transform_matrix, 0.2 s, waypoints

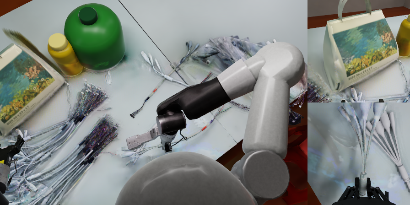R 244 -147 62, -3 10 -99, 93 -35 -6, 15. L 567 317 169, 78 -24 -58, -29 -96 0, 69. Camera 108 2 1091, 28 -20 -94, -59 -81 0
right matrix: 0.354 0.935 -0.032 0.244 0.932 -0.349 0.099 -0.147 0.081 -0.065 -0.995 0.062; gripper: 0.015
left matrix: 0.557 -0.289 0.779 0.567 -0.167 -0.957 -0.235 0.317 0.814 0.000 -0.581 0.169; gripper: 0.069

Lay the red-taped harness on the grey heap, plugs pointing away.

right matrix: 0.372 0.926 -0.063 0.257 0.925 -0.365 0.103 -0.140 0.073 -0.097 -0.993 0.098; gripper: 0.000
